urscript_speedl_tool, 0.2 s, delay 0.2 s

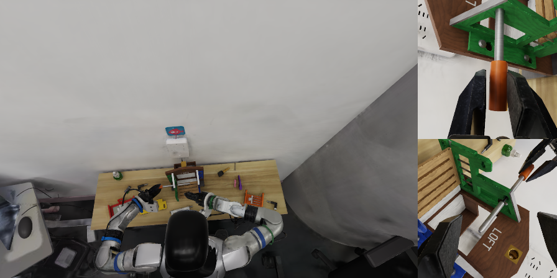R -58 996 202, -79 51 35, -58 -81 -12, 64. L -209 1023 236, 60 36 71, 8 86 -50, 15. Camera 1205, 2 90 43, 100 -2 0

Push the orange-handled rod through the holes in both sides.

speedl(in_tool([0.000, 0.000, 0.000, 0.00, 0.00, 0.00]), a=5) # right
rq_move(53) # right
speedl(in_tool([0.041, 0.000, 0.035, -0.02, -0.05, 0.01]), a=5) # left
rq_move(255) # left
